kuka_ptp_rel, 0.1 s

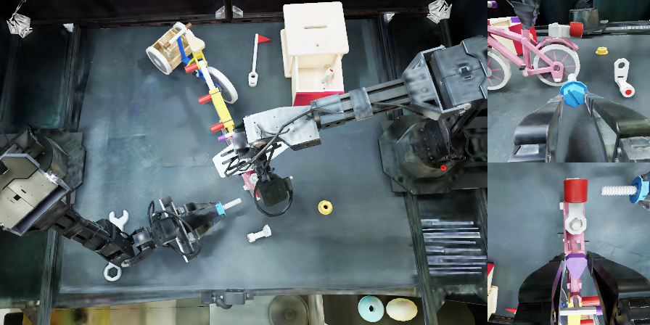R joints 7 14 0 -4 73 -104, -37 -37 124, 6 4 -100, -40 92 1, 23. L joints -43 37 35 -69 -81 21, -129 39 44, 40 -92 -6, -92 -39 -7, 24. Camera -290 -27 914, 30 0 -95, -3 -100 -1

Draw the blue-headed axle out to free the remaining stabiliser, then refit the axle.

R: GRIP(0.0)
L: PTP_REL {A1 0.74, A2 -0.13, A3 0.67, A4 0.85, A5 -0.01, A6 -0.58}
L: GRIP(0.0)
